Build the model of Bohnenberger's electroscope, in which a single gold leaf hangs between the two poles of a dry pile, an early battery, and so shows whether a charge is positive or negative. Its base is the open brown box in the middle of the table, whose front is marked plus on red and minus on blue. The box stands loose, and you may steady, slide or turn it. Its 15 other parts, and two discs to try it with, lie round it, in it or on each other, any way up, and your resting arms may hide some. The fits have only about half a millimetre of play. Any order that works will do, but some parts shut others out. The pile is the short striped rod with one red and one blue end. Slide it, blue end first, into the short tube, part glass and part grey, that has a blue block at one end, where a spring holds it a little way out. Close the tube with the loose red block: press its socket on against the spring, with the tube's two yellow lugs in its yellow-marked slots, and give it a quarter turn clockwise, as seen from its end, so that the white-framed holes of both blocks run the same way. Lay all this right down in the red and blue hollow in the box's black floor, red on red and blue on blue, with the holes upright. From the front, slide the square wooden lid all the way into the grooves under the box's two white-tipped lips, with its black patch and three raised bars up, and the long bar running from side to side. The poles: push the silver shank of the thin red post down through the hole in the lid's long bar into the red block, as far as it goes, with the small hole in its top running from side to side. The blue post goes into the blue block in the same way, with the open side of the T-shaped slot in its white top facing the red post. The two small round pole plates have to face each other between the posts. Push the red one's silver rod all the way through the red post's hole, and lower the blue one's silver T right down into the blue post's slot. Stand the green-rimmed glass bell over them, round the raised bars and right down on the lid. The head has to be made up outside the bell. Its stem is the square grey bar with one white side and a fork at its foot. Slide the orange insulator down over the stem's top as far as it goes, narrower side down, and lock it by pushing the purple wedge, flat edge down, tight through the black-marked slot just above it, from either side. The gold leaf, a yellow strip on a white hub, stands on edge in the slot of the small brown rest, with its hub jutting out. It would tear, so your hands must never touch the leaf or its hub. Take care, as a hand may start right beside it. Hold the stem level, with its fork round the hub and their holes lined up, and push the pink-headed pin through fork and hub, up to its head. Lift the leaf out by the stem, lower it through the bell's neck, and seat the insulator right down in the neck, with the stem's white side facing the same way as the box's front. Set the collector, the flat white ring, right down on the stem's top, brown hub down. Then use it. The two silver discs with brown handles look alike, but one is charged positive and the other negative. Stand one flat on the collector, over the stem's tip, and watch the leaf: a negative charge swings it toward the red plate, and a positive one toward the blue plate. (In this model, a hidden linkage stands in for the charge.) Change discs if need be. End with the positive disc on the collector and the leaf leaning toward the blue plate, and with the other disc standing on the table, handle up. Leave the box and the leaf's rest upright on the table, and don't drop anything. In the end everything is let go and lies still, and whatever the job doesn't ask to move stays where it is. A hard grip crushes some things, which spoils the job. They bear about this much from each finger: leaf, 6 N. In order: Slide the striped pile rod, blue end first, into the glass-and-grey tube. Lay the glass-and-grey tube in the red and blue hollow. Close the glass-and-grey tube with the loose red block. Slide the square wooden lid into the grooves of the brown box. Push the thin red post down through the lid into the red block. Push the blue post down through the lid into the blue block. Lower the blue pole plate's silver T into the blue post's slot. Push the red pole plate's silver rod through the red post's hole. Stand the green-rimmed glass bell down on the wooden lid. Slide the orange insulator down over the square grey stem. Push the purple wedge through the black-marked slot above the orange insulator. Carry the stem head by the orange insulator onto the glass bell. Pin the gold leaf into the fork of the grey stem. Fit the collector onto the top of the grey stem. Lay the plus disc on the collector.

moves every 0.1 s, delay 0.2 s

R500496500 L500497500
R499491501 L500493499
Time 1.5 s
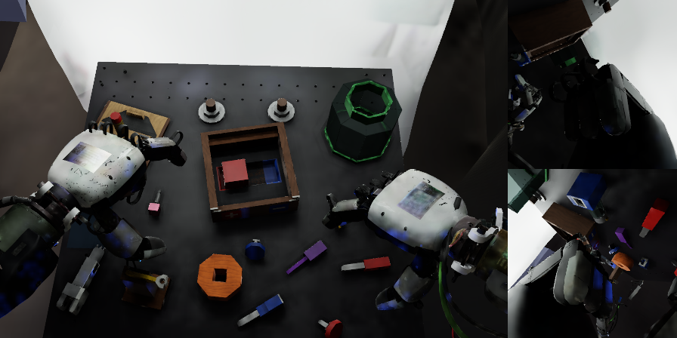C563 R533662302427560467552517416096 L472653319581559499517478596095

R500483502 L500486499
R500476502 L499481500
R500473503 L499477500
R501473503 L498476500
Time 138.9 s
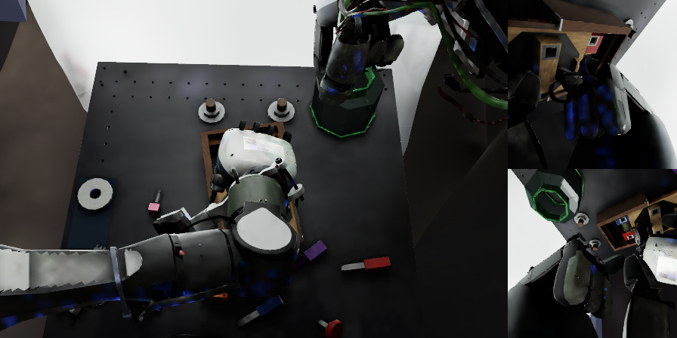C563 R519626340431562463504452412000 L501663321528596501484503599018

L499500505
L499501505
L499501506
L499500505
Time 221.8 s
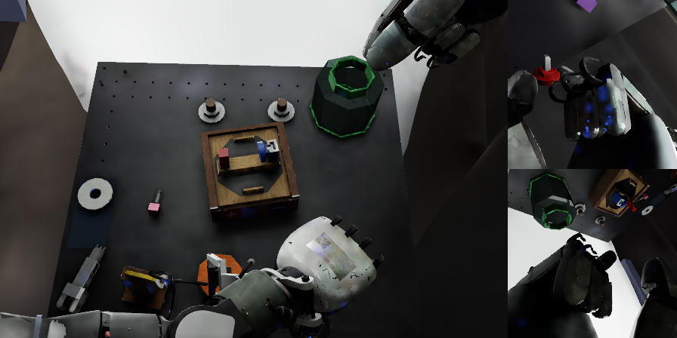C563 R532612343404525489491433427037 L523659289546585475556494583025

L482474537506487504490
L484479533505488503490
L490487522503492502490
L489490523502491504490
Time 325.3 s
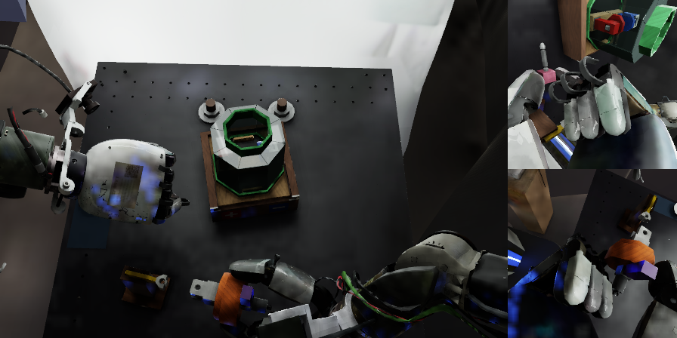C563 R493655286448554566516430570055 L465658322512599497599488498013

L498484486489489488491
L499483487489489488491
L500483487489489488491
L500484486488489488491
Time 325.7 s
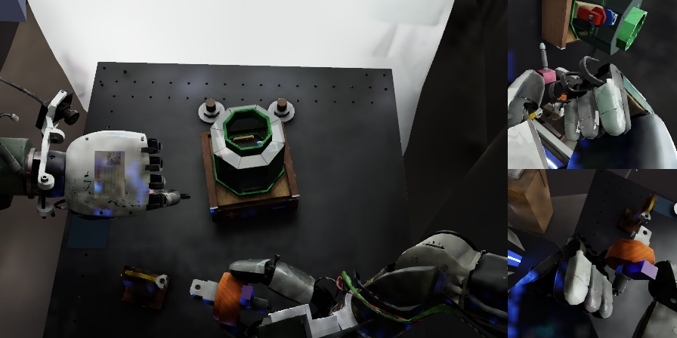C563 R493655286448554566516430570055 L467652318530594486595473517013

L500485486488489488491
L500486487488489488491
L500487486488489489491
L501487486487489489491
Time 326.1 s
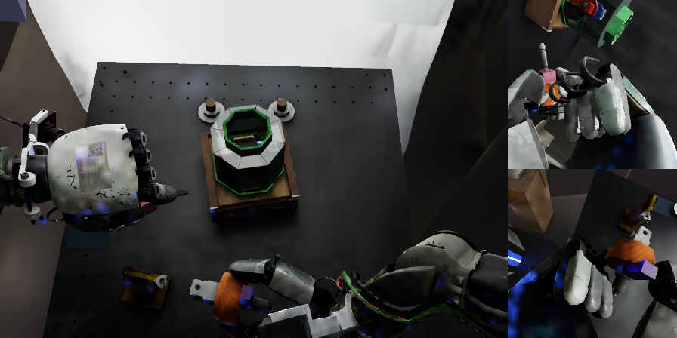C563 R493655286448554566516430570055 L468646313548584475584462538013

L501487487487489489491
L501488488487489489491
L501489487487490490491
R498502501 L501489487487490490491
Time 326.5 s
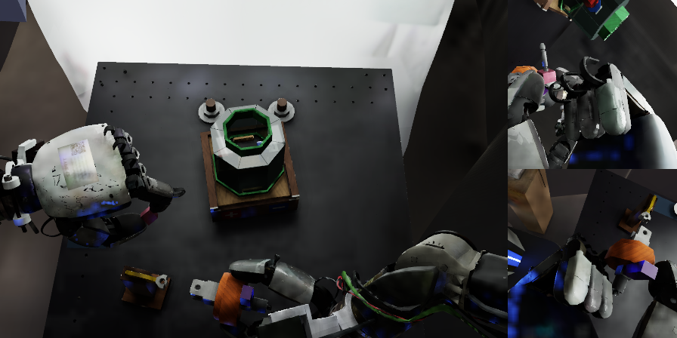C563 R493655286448554566516430570055 L469643309561573470574461555013

R496503502 L501489488487489490491
R494504502 L501490488486489490491
R494504504501500500490 L501491488486489490491
R493504504 L502491489486489491491
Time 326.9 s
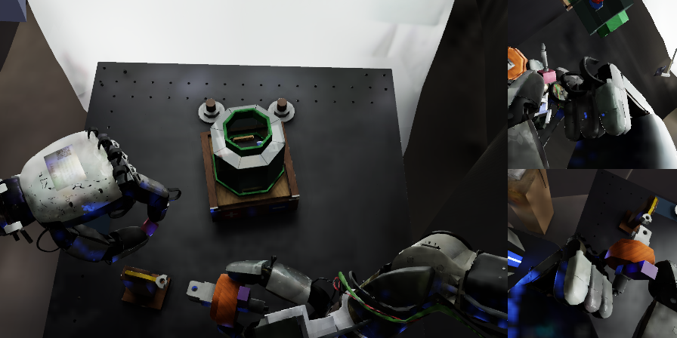C563 R492655286448554566516431570055 L470641304574559467560465572012

R492504503 L502491489486489491491
R491504503501500501490 L502491489487489491491
R490504503 L501492489487489491491
R493503503 L502493489486489491491
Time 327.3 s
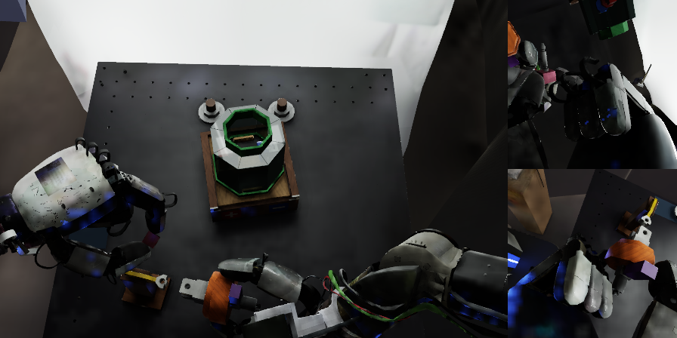C563 R490657287448554566516430570055 L471639300584543468545476586012

R495501502 L502494490486489491491
R498500502 L502497491487489492491
R498500502 L501499492488489493491
R499501502 L501502495492493495491
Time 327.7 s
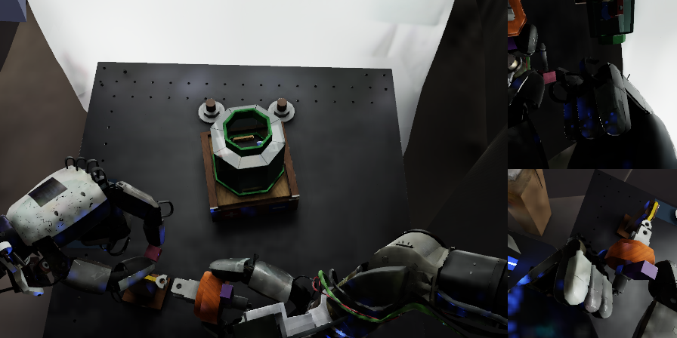C563 R487658287447553566516430570055 L472639296592528473531490595012

R499501502 L500504498497496497491
R500500502 L499504501499497497491
R500500502 L499504501499498498491
R500500502 L499501503
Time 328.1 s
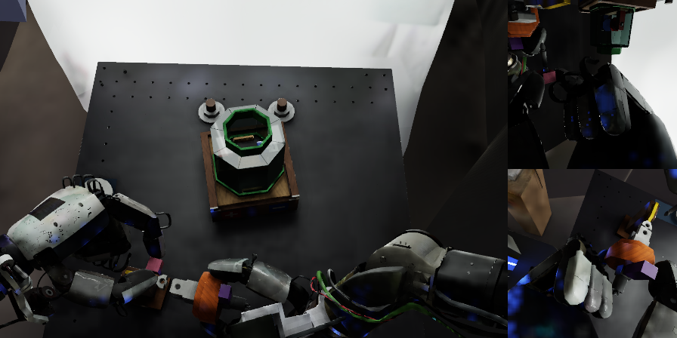C563 R487658287447553566516430570055 L473641293595521477523500597012

R500500502 L499500504
R500500502 L498502505502498498491
L498502504
L498500504
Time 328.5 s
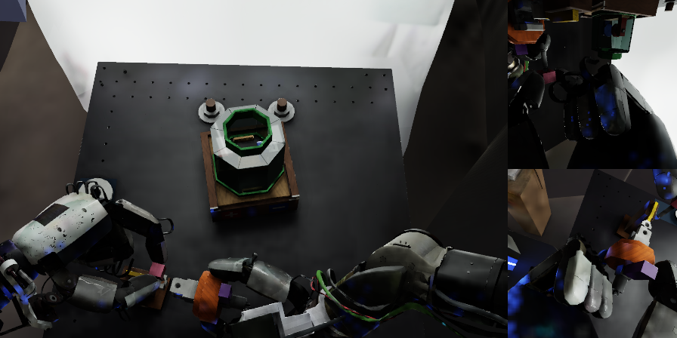C563 R487658288447553566516430569055 L473643292595521477523501597012

L499497504
L498495505
L498495505
L498495505
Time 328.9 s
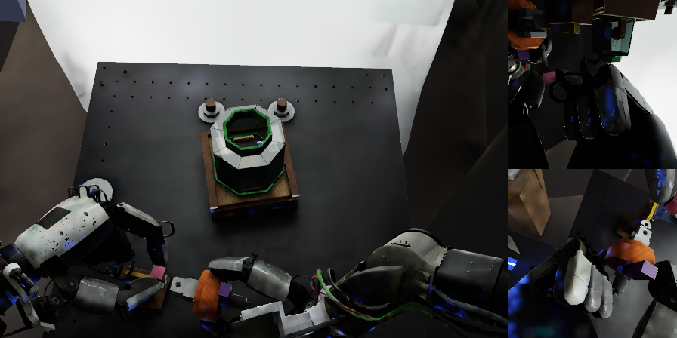C563 R487658288447553566517430569055 L473645292595520477523501597012

L498496503
L499498502
hold
hold
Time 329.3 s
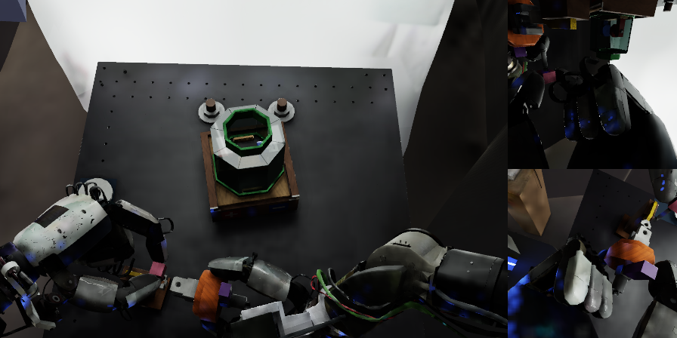C563 R487658288447553566517430569055 L473644293596519478522500598012

hold
R499501500501500500490 L498500500500500501491
R497501500 L497501500500500503491
R496501500501501500490 L497502500501500503491
R495501500502501500490 L498502499501500503491
R497501500 L499501499
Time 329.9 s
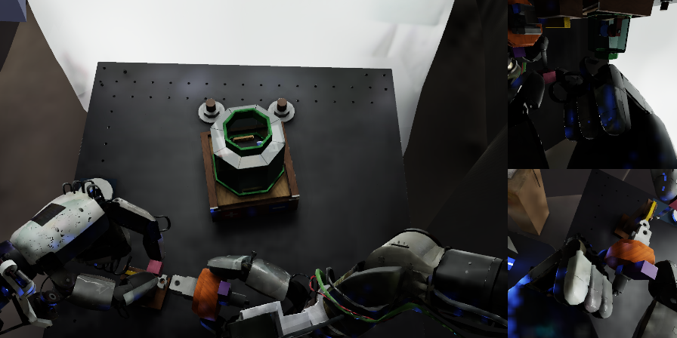C563 R486658288448552567517429568055 L472644294595521479521499598012

R498500498
R499500497
R499500498
R499500498
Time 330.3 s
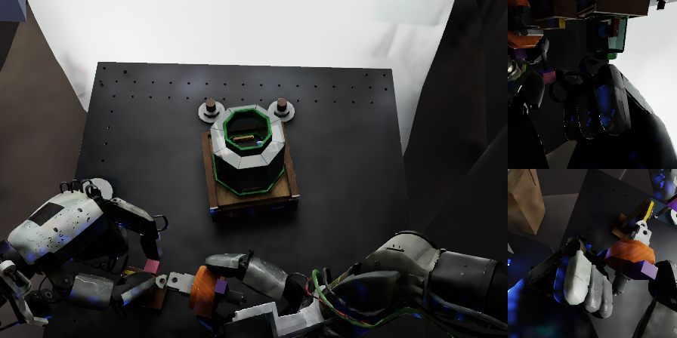C563 R486658289448551569517428567055 L471644294595524480521499598012

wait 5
R499500501
R498500501
R496500502
R496500502
R496500502
R496500502
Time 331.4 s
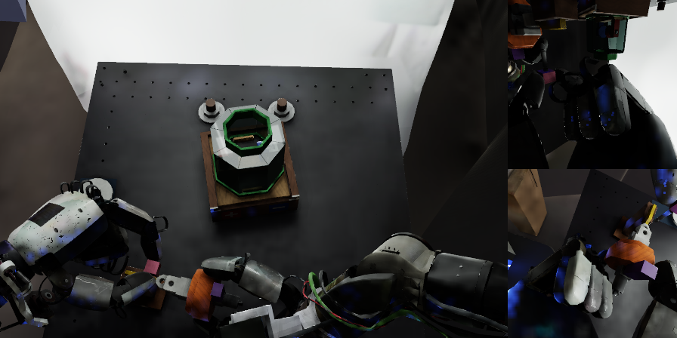C563 R484659288448552568517428568055 L471644294595524479521499598012

R495499502
R494498503
R494498503
R495498503
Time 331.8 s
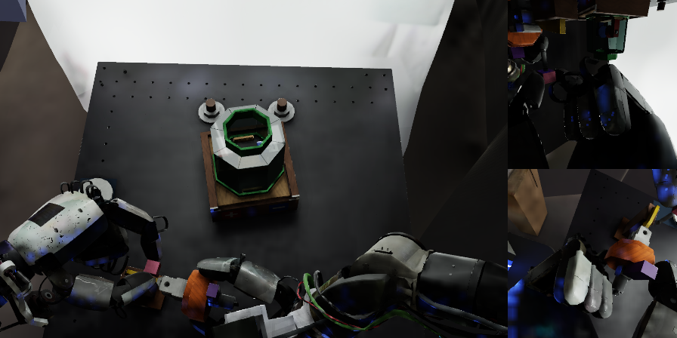C563 R483659288448552568517428568055 L471644294595524479521499598012

R497499503
R498499502
R499499502
R499499502
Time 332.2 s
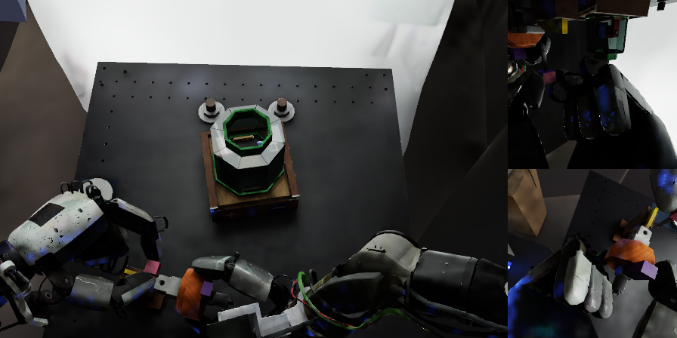C563 R482659289448552568517428568055 L471644294595524479521499598012

R499498502
R499499502
R499499502
hold
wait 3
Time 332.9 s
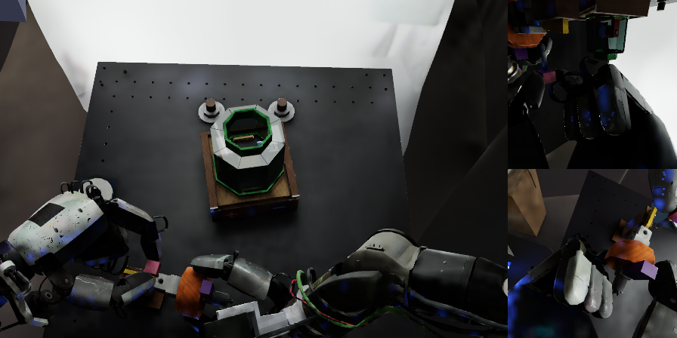C563 R481659289448552568517428568055 L471644294595524479521499598012

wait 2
L501501500
hold
R499500501 L501502499
L501503499499500499491
L501502500
hold
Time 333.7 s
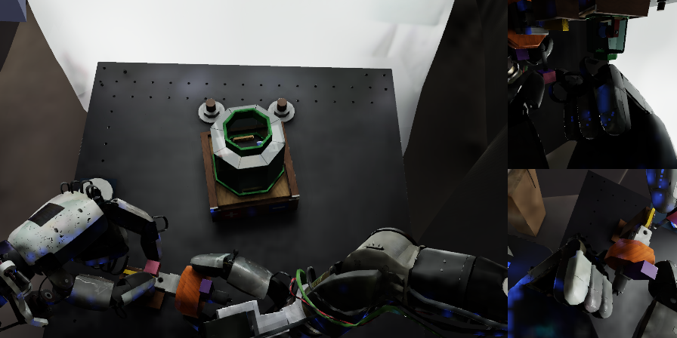C563 R481659289448552568517428567055 L471644293595524479521499598012

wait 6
R500499500 L499500500
R500499500
R499499501 L498501500
hold
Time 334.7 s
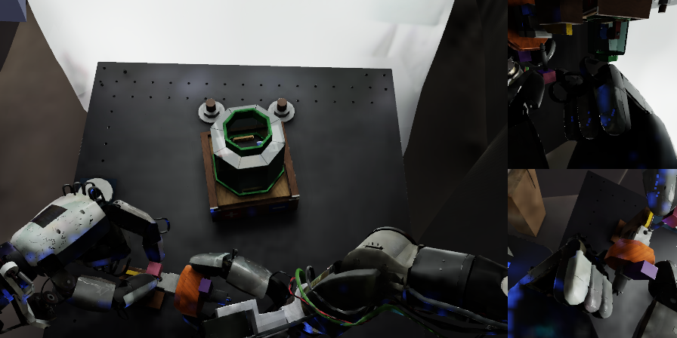C563 R481659289448552568517428567055 L472645293595523479522500598012

R499499501
R498500500
hold
hold
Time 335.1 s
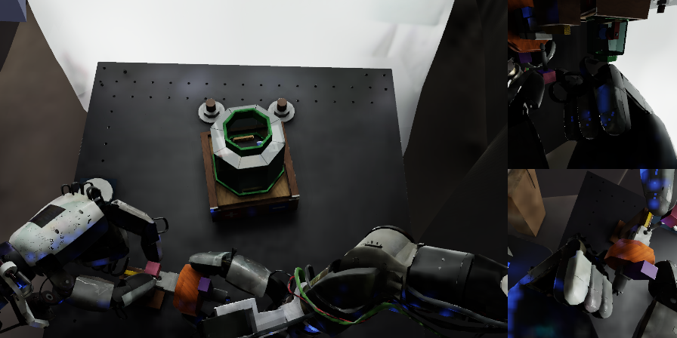C563 R481658290448552568517428567055 L471645293595523479521499598012

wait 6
L500501501
L500503501
L500504500
L500504500
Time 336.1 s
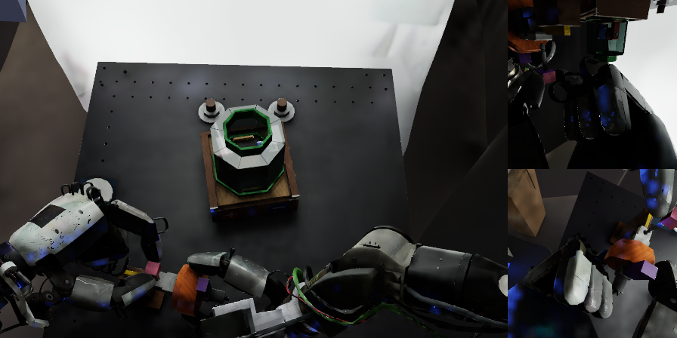C563 R480658290448552568517428567055 L471645294595523479521499598012

L500504500
L500505500
L500505500
L500505500
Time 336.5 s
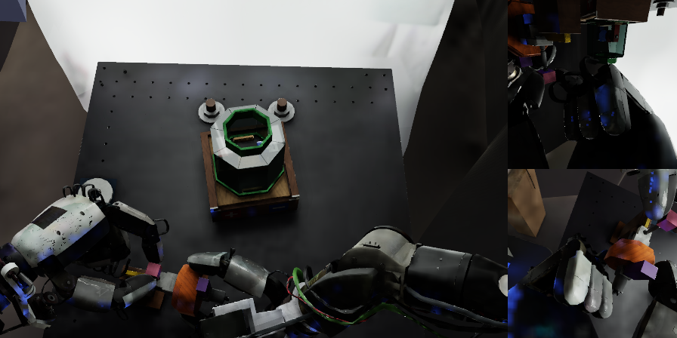C563 R480658290448552568517428567055 L471647293595523479522500598012

L500505500
L501505499
L501504499
L501502499
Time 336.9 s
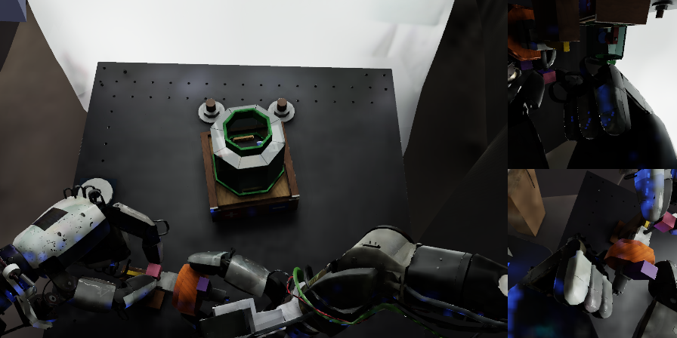C563 R481659290448552568517428567055 L471648294595522479521499598012

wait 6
L500501500
L500503500
L500504500
L500504500
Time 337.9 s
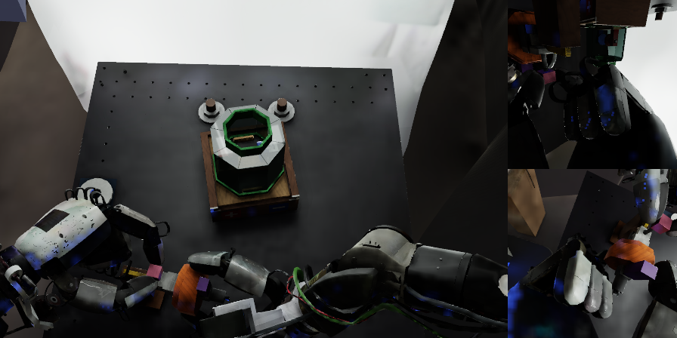C563 R481659290448552568517428567055 L471649294595522480521500598012

L500505500
L500506499
L500507499
L500508498
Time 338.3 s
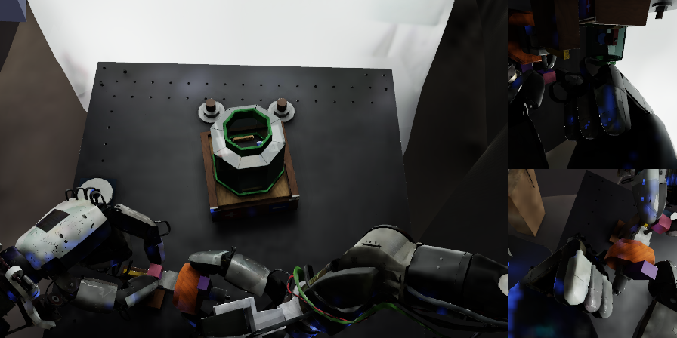C563 R481659290449552569517428567055 L471649294596521480521498598012

L500508498
L500509498
L500509498
L500504499
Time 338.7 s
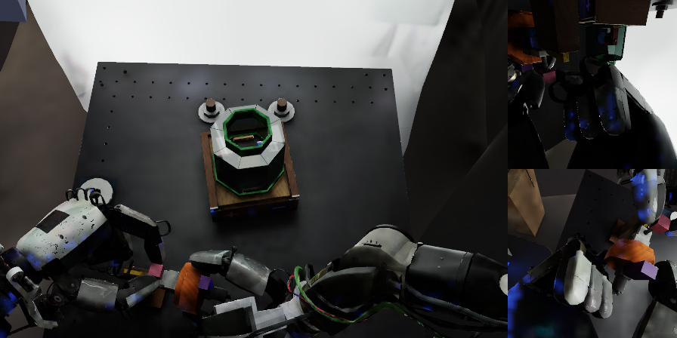C563 R481659290449552569517428567055 L471650294596521480521498598012

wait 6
L500502500
L500503500
L500504500
L500504499
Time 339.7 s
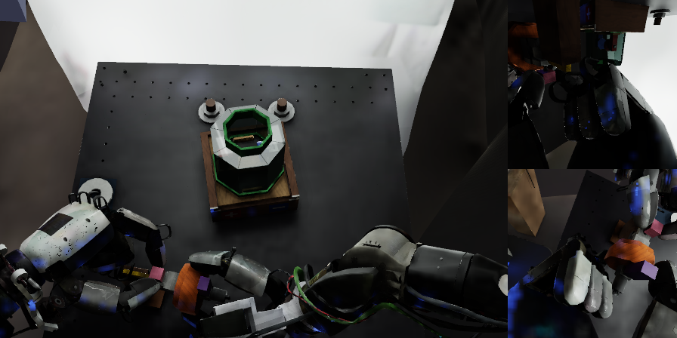C563 R481659290449552568517428567055 L471652294595522480521499598012

L500504499
L501504500
L501504500
L501504500
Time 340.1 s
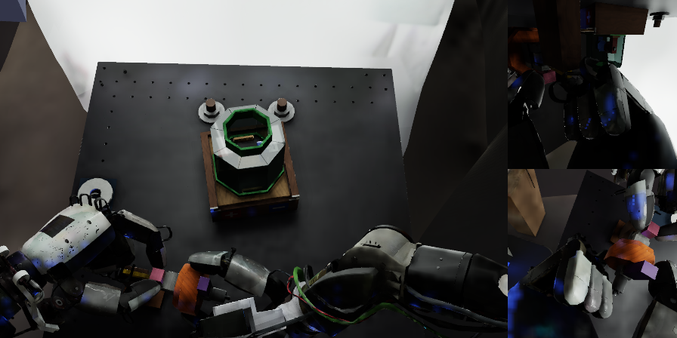C563 R481659290448552568517428567055 L471653294595522480521499598012

L501503499
L501502499
L501502499
L500502499
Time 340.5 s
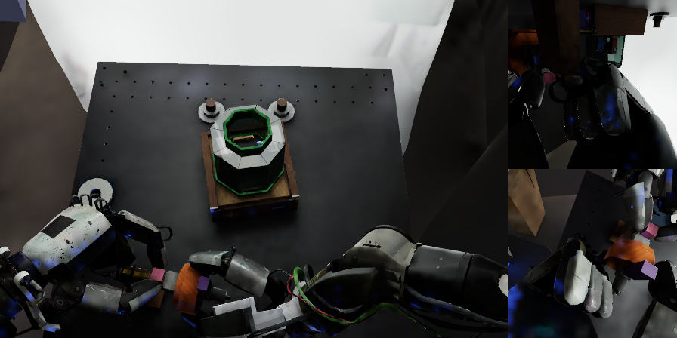C563 R481659290449552568517428567055 L471654294595522480521499598012

L500502500
L500502499
L500502499
L500502499
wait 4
L500500499
L499499499
L499500499500500500514
L499500500500500500505
hold
hold
hold
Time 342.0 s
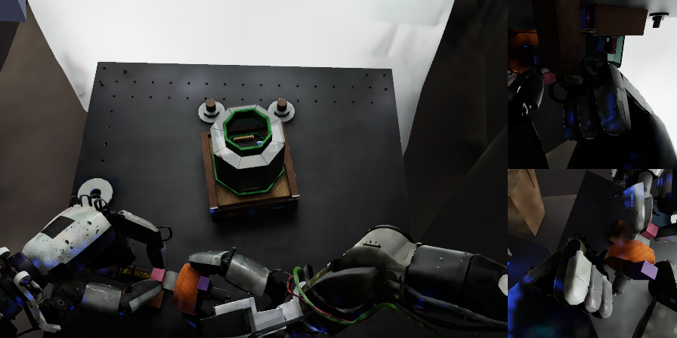C563 R481659290448552568517428567055 L471654294596521480521499598013

hold
L499499500500500500508
L499499500500500500508
L499499500500500500511
L500497501501500500509
L500494502502500499510
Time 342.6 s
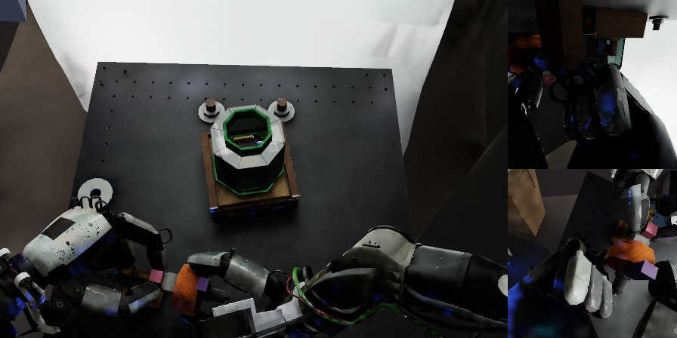C563 R480659290448551568517428567055 L471654293595522479521500598015

R501500501 L500493502501500499508
L500495502501499499506
L500496502501499500505
L500497501500500499505
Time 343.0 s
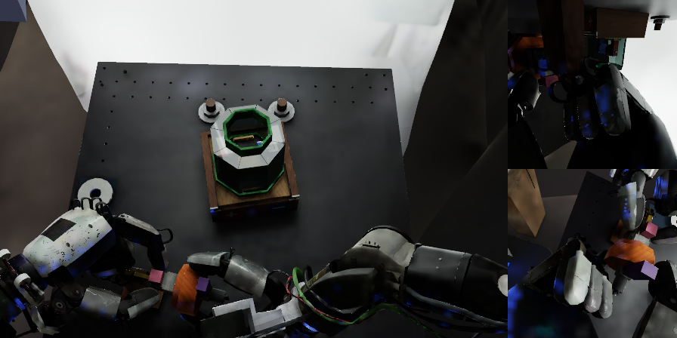C563 R480659290448552568517428567055 L471654293595523479522500598021

L500497501
L500497502
L500498501
L500498501
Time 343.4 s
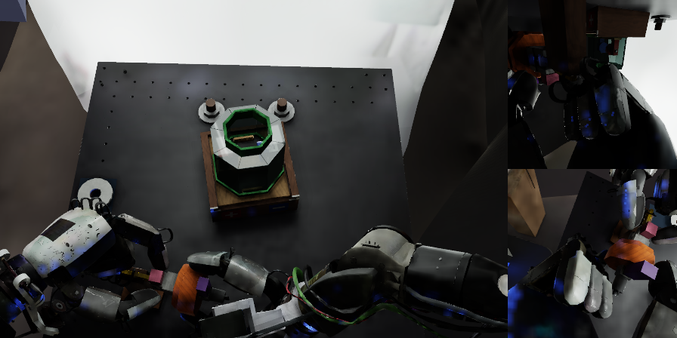C563 R480659290448552568517428567055 L471654293595522479522500598022

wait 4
L500496500
L500493501
L496487501
L492484501
L486484502
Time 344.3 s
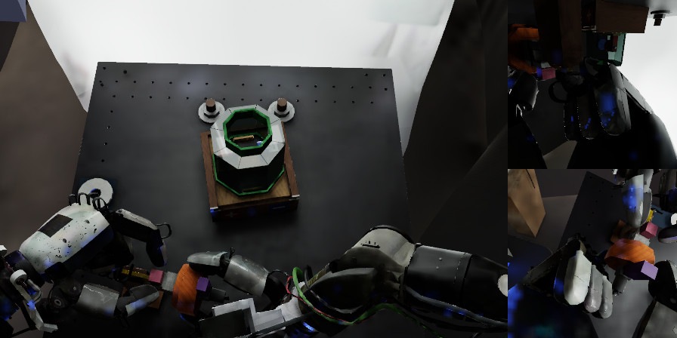C563 R480659290448552568517428567055 L471652294595522479521499598023

L481486503
R500496500 L479487503
R500492500 L478488502
R503486500 L479492505503501504540
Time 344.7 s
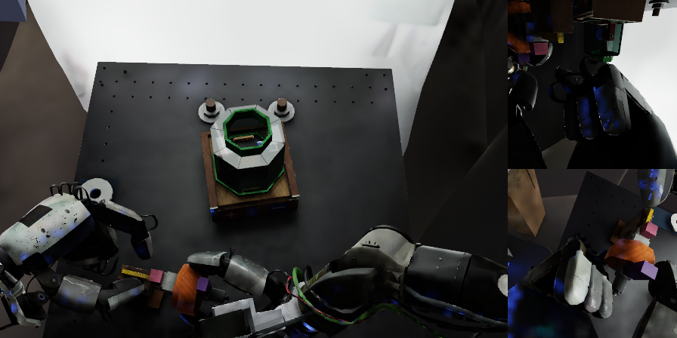C563 R480658290448552568517428567055 L467646294596520479522500598023

R505483500 L481495507505503507540
R510482501 L485501510509505510533
R513483502502499500490 L488505513511507512520
R512484505507496500490 L491507515512508513512
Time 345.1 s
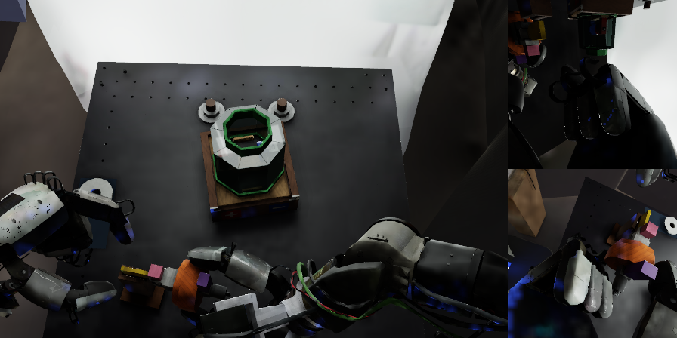C563 R481653290448552568517428567055 L460643296594526477525497597048

R510484508511493500490 L492507516512508513508
R507483511514491499490 L492508516512508513506
R505484513515490498490 L493508516512508513505
R504485514516490498490 L493508516512508514500
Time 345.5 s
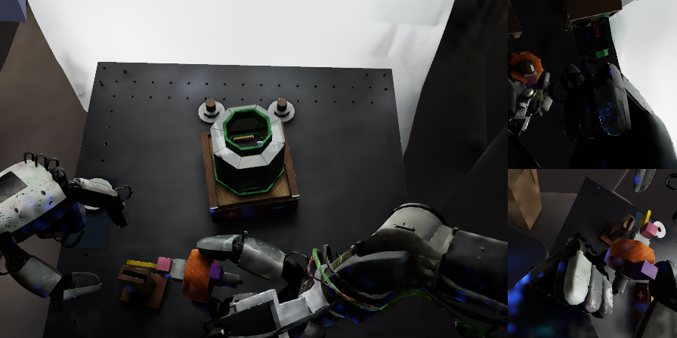C563 R485647292443544569512421560055 L457645301584546473537486592060

R504485514516491498490 L493508516512508514500
R504486515516491497490 L493508516512508513500
R504486515516491496490 L493509516512507513500
R503486515516491496490 L493509516512507513500
